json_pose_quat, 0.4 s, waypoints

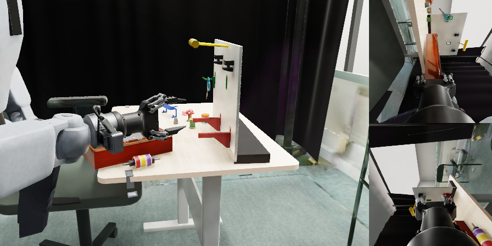R 468 47 185, 90 44 0, 0 0 -100, 69. L 201 288 39, 85 -53 -2, 2 -1 100, 59. Camera 350 -734 406, 15 94 -30, 99 -15 0
{"right": {"position": [0.468, 0.047, 0.185], "rotation": [0.600, -0.599, 0.374, -0.377], "gripper": 0.069}, "left": {"position": [0.201, 0.288, 0.039], "rotation": [0.612, 0.626, 0.346, 0.337], "gripper": 0.059}}

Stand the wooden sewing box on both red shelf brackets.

{"right": {"gripper": 0.070}, "left": {"position": [0.249, 0.312, 0.114], "rotation": [0.597, 0.710, 0.131, 0.348], "gripper": 0.018}}
